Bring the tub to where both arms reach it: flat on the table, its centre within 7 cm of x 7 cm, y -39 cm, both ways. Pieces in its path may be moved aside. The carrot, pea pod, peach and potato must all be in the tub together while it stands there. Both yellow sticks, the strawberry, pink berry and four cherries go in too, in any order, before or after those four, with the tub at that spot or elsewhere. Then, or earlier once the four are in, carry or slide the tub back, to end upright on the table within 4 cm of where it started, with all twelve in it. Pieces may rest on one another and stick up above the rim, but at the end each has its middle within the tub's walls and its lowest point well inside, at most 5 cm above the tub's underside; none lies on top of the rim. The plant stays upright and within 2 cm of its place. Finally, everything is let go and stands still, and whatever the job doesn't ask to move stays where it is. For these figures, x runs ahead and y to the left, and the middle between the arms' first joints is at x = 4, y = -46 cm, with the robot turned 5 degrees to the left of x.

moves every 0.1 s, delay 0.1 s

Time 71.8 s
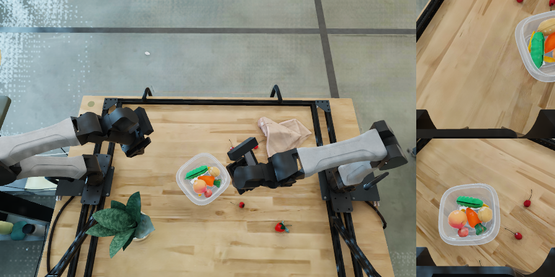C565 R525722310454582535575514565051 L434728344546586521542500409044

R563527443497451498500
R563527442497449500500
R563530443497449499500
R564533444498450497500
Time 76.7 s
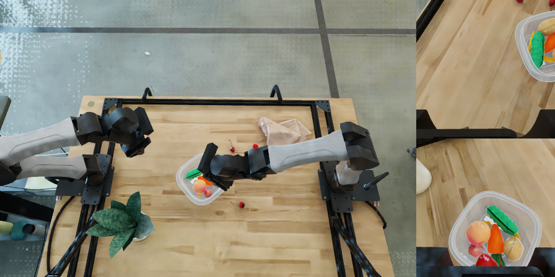C565 R500733317441579516534507594031 L434728344546586521542500409044

R477533531503504491490
R489538522502503489490
R499532512501501490490
R501524507501500493490
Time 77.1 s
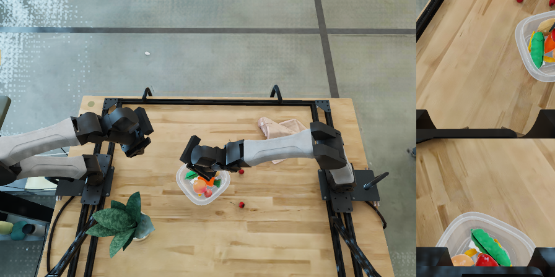C565 R489743327446582520539503592031 L434728344546586521542500409044

R503511505501500495490
R502502505
R501498504
R502499504
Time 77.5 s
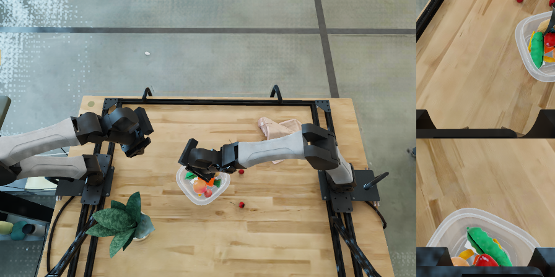C565 R489748327448583520539502592031 L434728344546586521542500409044

R504500505
R504501504
R504501504
R503501503
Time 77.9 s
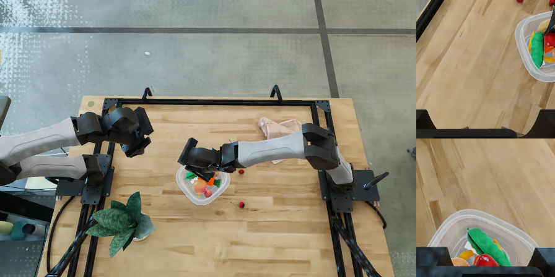C565 R489747328449583520539502592031 L434728344546586521542500409044

R503502502
R502502502
hold
hold
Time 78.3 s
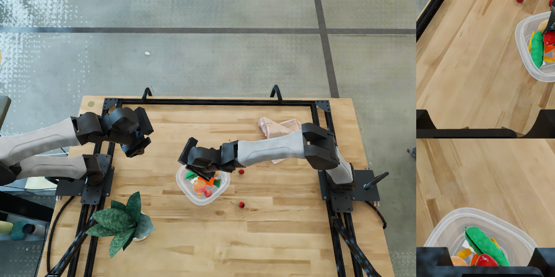C565 R490747328450584520539501592031 L434728344546586521542500409044

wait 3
R499499500500500501514
R499499500500501501510
R499499500500501501510
hold
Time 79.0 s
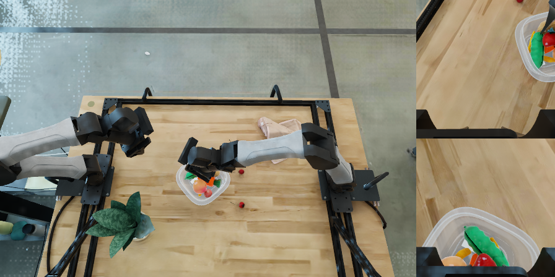C565 R490748328451585520539501592041 L434728344546586521542500409044

hold
hold
hold
R502478500500499505500
R504456499501499509500
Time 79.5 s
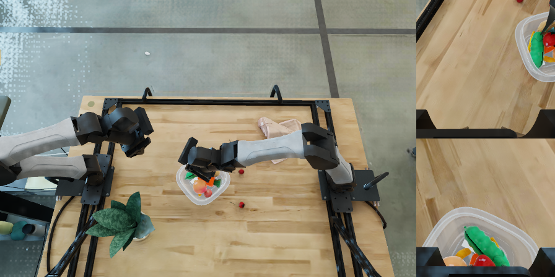C565 R490748328451585520539501592040 L434728344546586521542500409044

R517442504502496511500
R528431510502494513500
R545443521503493510500
R555462530503491506500
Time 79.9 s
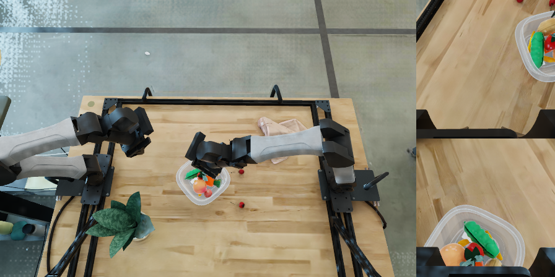C565 R497735330445581522538501593040 L434728344546586521542500409044

R565490534503490500500
R569507533502489496500
R569515531501489495500
R566515530500490496500
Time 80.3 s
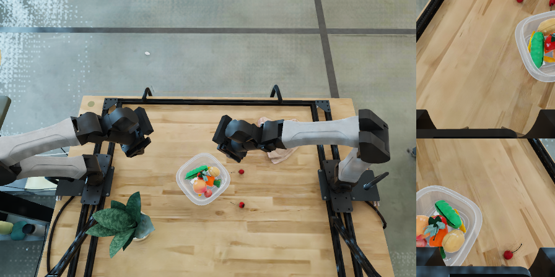C565 R519733344448582523536496593040 L434728344546586521542500409044

R561515530499494498500
R557516529498497499500
R541519521497498499500
R527521514496498498500
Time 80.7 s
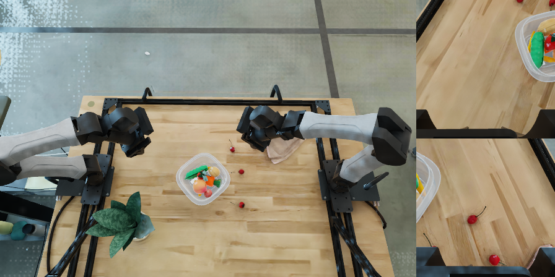C565 R543741356456587523539495592040 L434728344546586521542500409044

R508512503497496501500
R499506497498495502500
R497505493497495502500
R498506492497495502500
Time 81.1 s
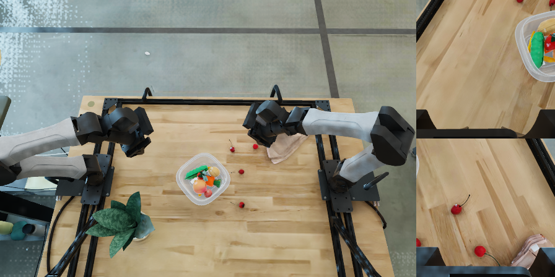C565 R547743360458588523540495592040 L434728344546586521542500409044

R498506492497496502500
R499505493498496502500
R500505494498497501500
R500503496
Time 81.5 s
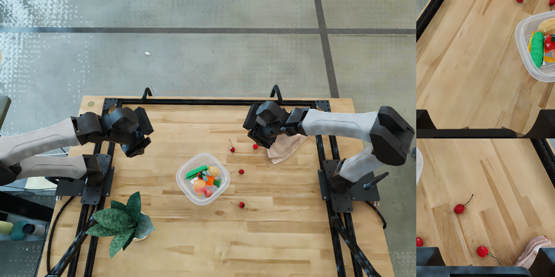C565 R547744359457588521538497593040 L434728344546586521542500409044

R499500498
hold
hold
hold
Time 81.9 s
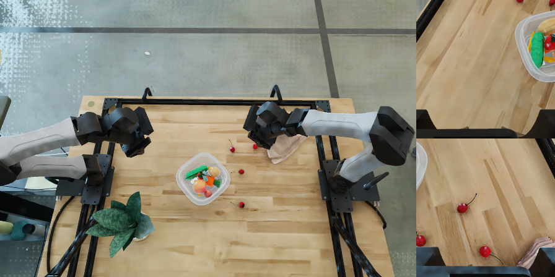C565 R547745358456588519536498593040 L434728344546586521542500409044

hold
R496507502500490496500
R492515504500481492500
R489523505499474490500
R486521506498471491500
R489515505498476494500
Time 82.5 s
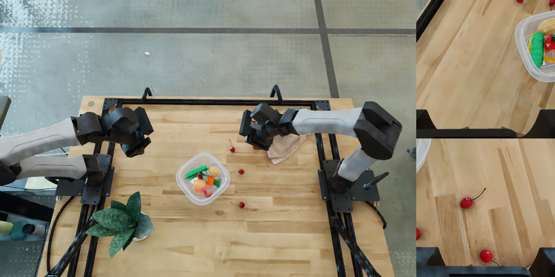C565 R545752358461591511520497598040 L434728344546586521542500409044

R492511503497483495500
R500509500497490495500
R504509498497494495500
R505504498498497496500
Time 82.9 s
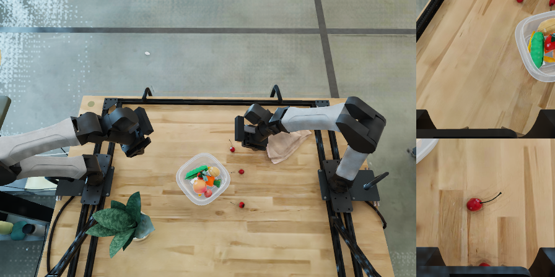C565 R543757359464593502503499600040 L434728344546586521542500409044

R504501499498499497500
R503500499498500497500
R503500499498500497500
R504500499498500497500
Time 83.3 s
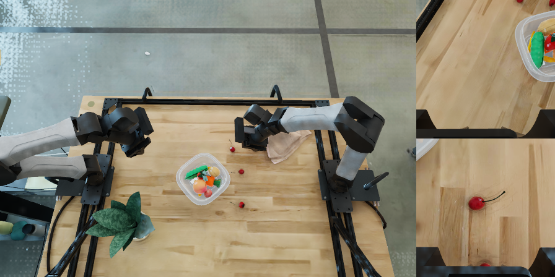C565 R543758358464593501501499600040 L434728344546586521542500409044

R504500499498500497500
R503499500
R500498501
R498497502
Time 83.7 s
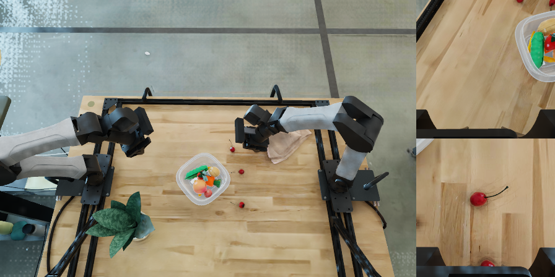C565 R545758358467594499501501600040 L434728344546586521542500409044

R498498501
hold
hold
hold
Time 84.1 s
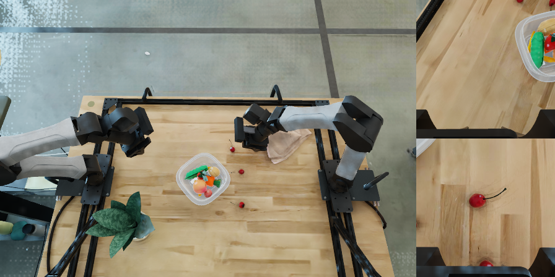C565 R544758358467594499501501600040 L434728344546586521542500409044

R500500500500500500460
R500500501500500500460
R500500500500500500474
R500500500501500500483
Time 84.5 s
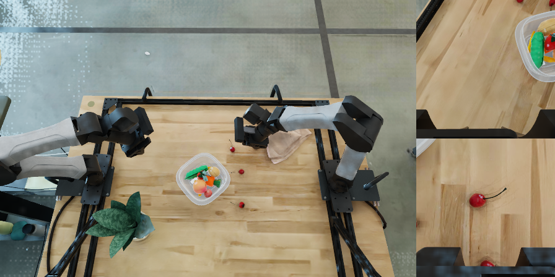C565 R544758358467594499501501600018 L434728344546586521542500409044

R500500500500500500483
R500500500500500500483
R494482497503499505490
R488464494505498509490
R468447484506493514490
R450434474506488517490
R435444464503484515490
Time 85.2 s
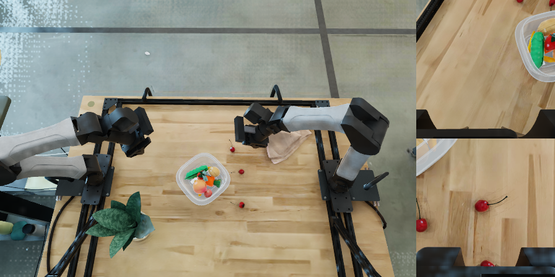C565 R540751356461592501496498600018 L434728344546586521542500409044

R433459457499484510490
R437470454496485506490
R441481452494486502490
R442485451494487501490
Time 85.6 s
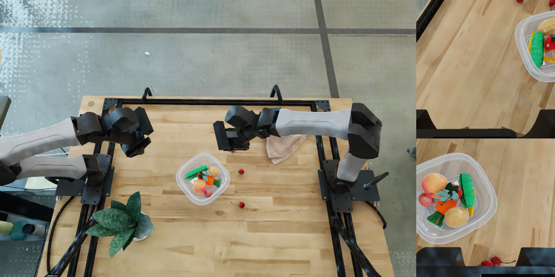C565 R515735345448585495477492597018 L434728344546586521542500409044

R441484450494488502490
R438492451494489502490
R438501451494490502490
R448522459494492498490
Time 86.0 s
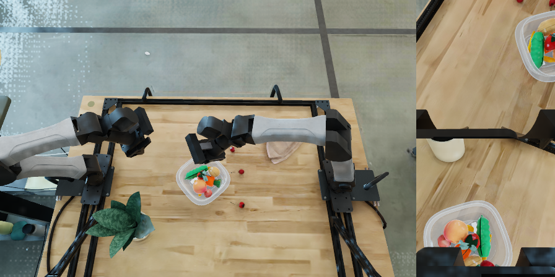C565 R491729332445582484462493592018 L434728344546586521542500409044

R458537465495494495490
R475544476496497493490
R486543484497499492490
R496535491498500493490
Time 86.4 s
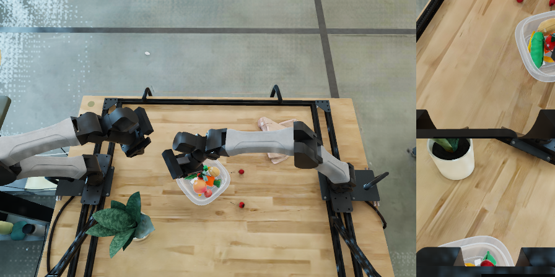C565 R476740323448582477455496589018 L434728344546586521542500409044

R497526496498501495490
R499514497
R499506496
R499502495
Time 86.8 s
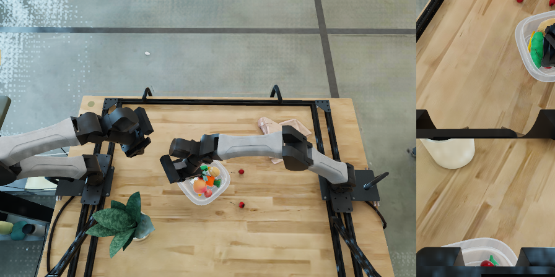C565 R475748323452584476455500589018 L434728344546586521542500409044

R499501495
R499501496
R500501496
R500501496
R500502497
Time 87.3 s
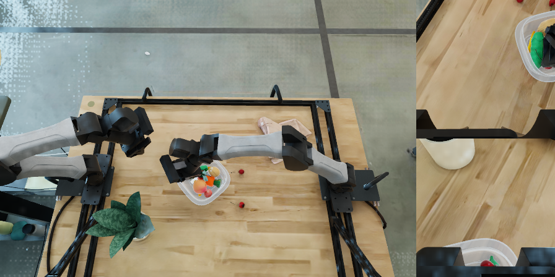C565 R475748322452584476455500589018 L434728344546586521542500409044

R500502498
R500502498
R500501498
hold
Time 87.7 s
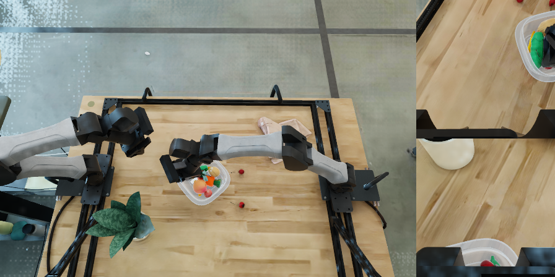C565 R475749322452584476456501590018 L434728344546586521542500409044

hold
hold
hold
hold
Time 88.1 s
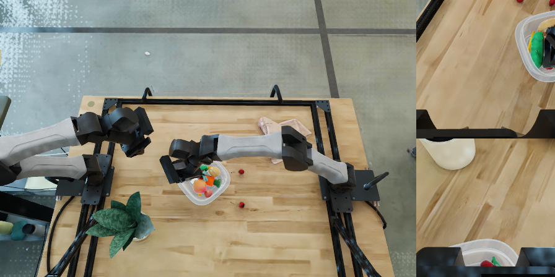C565 R475749322452584475456501590018 L434728344546586521542500409044

hold
R499500500500500501514
R500500501500500501510
R500500501500500501510
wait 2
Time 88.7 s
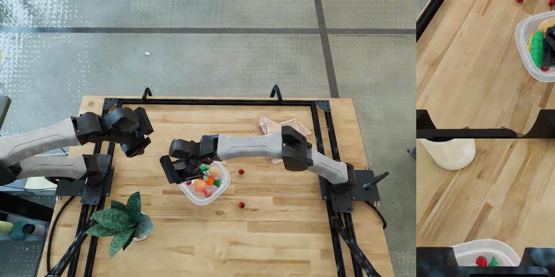C565 R475749322452584475456501590026 L434728344546586521542500409044

hold
hold
R503474502501501504500
R506449504501503508500
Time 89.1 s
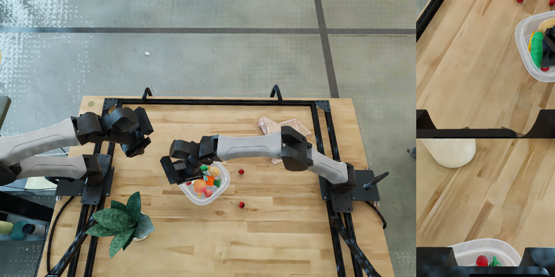C565 R476750322453585475456501590026 L434728344546586521542500409044

R522431507502506510500
R532414510502509513500
R548423515503514513500
R558443521504518510500
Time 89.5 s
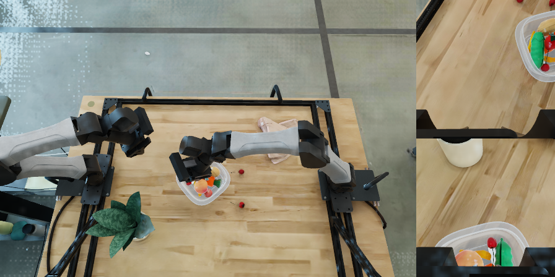C565 R486738320450583476458501591026 L434728344546586521542500409044

R567477528505522504507
R570500532505524500507
R567521533505524496512
R564530532505523494508
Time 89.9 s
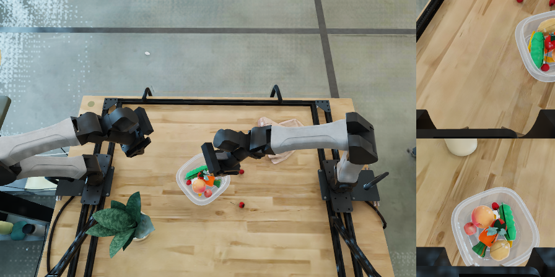C565 R511733323447583485473501596035 L434728344546586521542500409044

R547540527505520491510
R535550523505516487500
R513541518505511489500
R501535516504508491500
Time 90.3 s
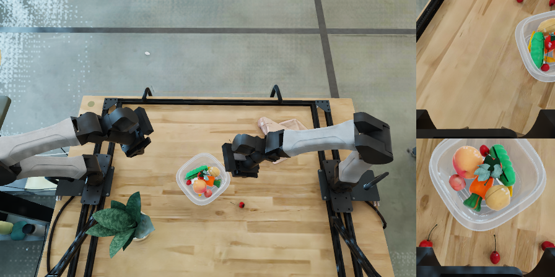C565 R529747328458590493489503599046 L434728344546586521542500409044

R497526514504506493500
R495517513504504496500
R492508511504503498500
R490503511504502500500
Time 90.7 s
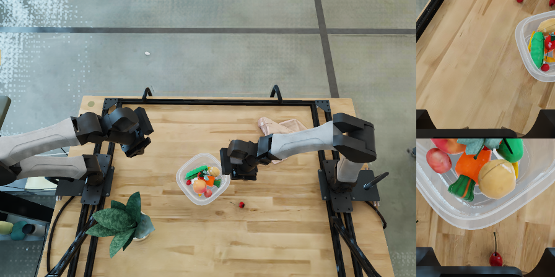C565 R531758328467594493492505600046 L434728344546586521542500409044

R489499511504502501500
R489496511504502502500
R488495511504502502500
R489495511504502502500
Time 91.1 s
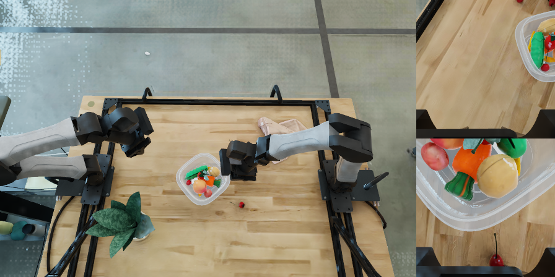C565 R531759328468594493492505600046 L434728344546586521542500409044

R489495511504502502500
R493496510504502501500
R497499507503502500500
R500501504
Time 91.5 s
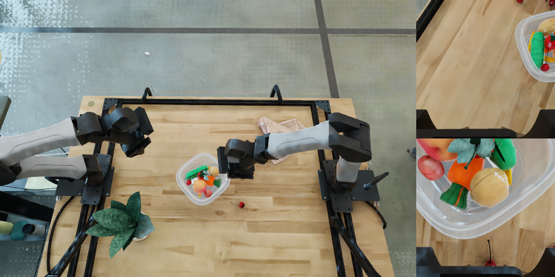C565 R528758330466594496493502600046 L434728344546586521542500409044

R501501501
hold
hold
hold
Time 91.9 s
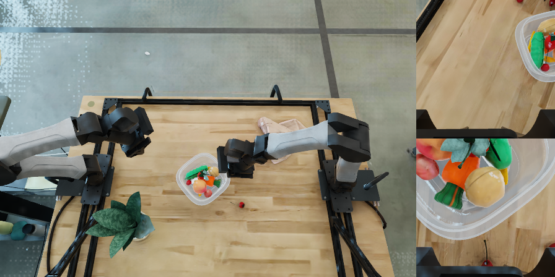C565 R528758331466594497494501600046 L434728344546586521542500409044

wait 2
R501500499499500500460
R501500499499500500460
R501500499499500500468
R501500499499500500485
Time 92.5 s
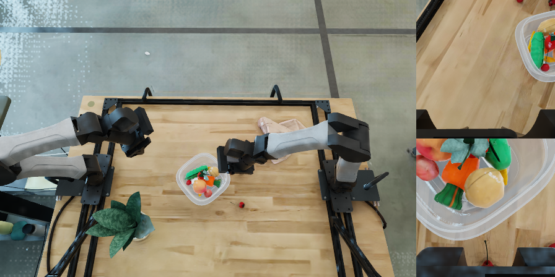C565 R528758331466594497494501600015 L434728344546586521542500409044

R501500499500499500485
R501500499500499500485
R505480500501495502490
R508460501502491505490
R498444500503478506490
R485434500503466506490
R465443496501454503490
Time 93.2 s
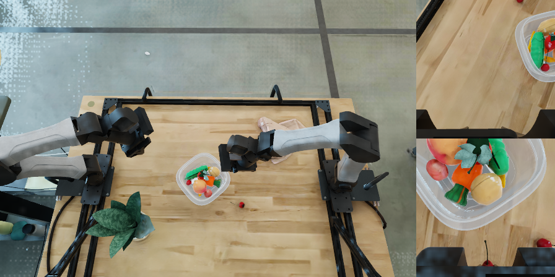C565 R528749332463593497485497599015 L434728344546586521542500409044

R457458493500448499490
R453482492499446496490
R456501491498447493490
R464520493496454492490
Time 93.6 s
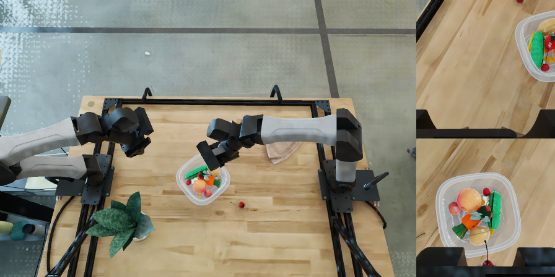C565 R505731334459590484445489583015 L434728344546586521542500409044

R469528497495461494490
R486537500494473493490
R498543502494482491490
R506538499495489491490
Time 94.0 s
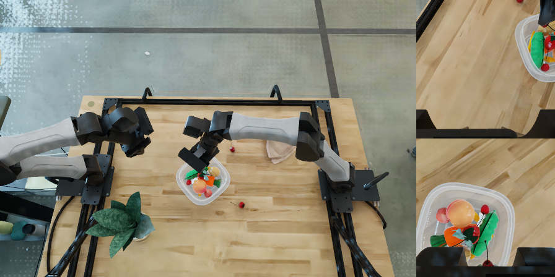C565 R491739337469590471421492561015 L434728344546586521542500409044

R504530498496493493490
R503516495496495496490
R502506494497496499490
R502502494497496499490
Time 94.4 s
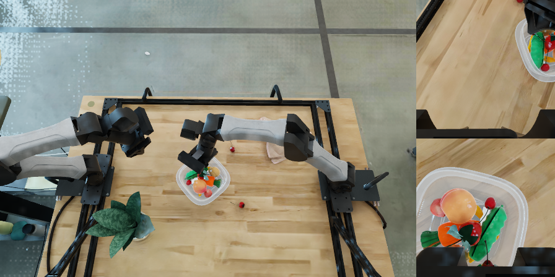C565 R492748338476592468418499558015 L434728344546586521542500409044

R503502495497496499490
R503502495497497499490
R504503495497497499490
R504503496498498499490
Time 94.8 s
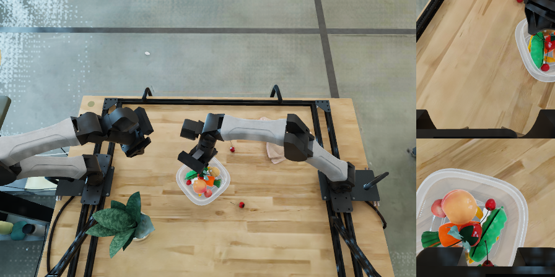C565 R492748337476591467418499557015 L434728344546586521542500409044

R503503497
R503503498
R504503498
R503503499
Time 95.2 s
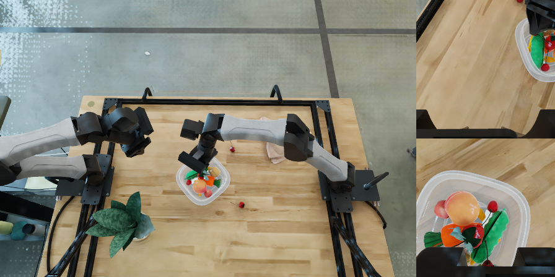C565 R492748337476591465417499555015 L434728344546586521542500409044

R503503499
R502503500
R502503500
hold
hold
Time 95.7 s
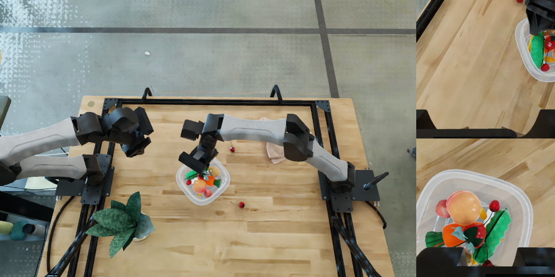C565 R493748336477591465417500555015 L434728344546586521542500409044

hold
R498499500
R498499500
R498499500500500500514
R498499500500500500510
R498499501500500500510
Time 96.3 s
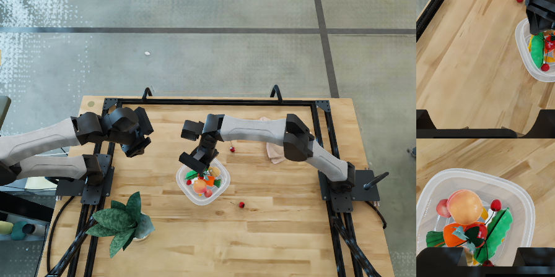C565 R493749336478591465417501555022 L434728344546586521542500409044

R499499500
R498498500
R498498501
R499498500
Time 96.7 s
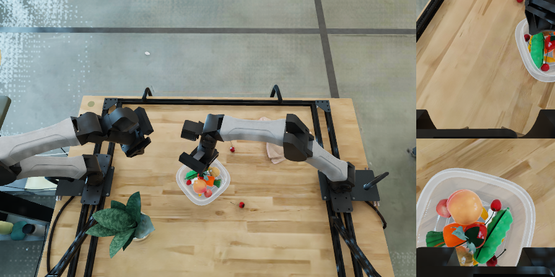C565 R493749336478591465417501555023 L434728344546586521542500409044

R498473495501502506500
R498449490503505511500
R508432475503513514500
R513416463504520518500
